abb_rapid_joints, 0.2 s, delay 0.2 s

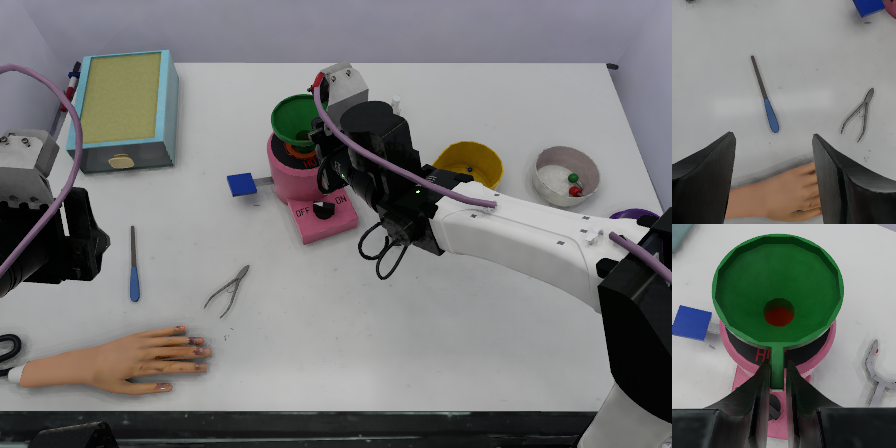R joints 41 107 71 13 11 5, 422 28 167, 82 46 -35, 49 -87 1, 9. L joints 7 46 51 -42 10 8, 247 319 219, 81 -6 -58, -8 -100 -1, 54. Camera -35 16 727, 51 -1 -86, -1 -100 1
T_ROB_R: MoveAbsJ [41.5,106.8,71.3,13.2,11.2,4.8], vmax, fine, tool0;
T_ROB_R: g_MoveTo 8.9;
T_ROB_L: MoveAbsJ [7.1,45.9,51.4,-42.2,9.9,8.1], vmax, fine, tool0;
T_ROB_L: g_MoveTo 54.4;

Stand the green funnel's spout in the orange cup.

T_ROB_R: MoveAbsJ [41.5,107.9,70.0,15.9,11.1,5.2], vmax, fine, tool0;
T_ROB_R: g_MoveTo 0.0;
T_ROB_L: g_MoveTo 54.7;
